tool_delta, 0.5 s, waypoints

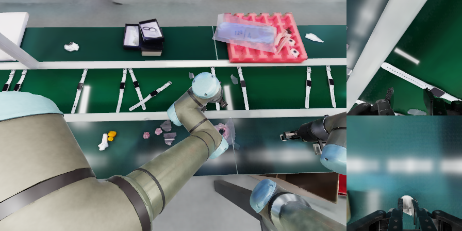R 542 666 110, 1 100 0, -100 1 -3, 15. L 224 634 305, 41 86 30, -60 0 80, 49. Camera 709, 1 95 31, 100 -2 0

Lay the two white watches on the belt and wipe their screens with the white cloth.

R502500508500501500485 L500500501500499500499
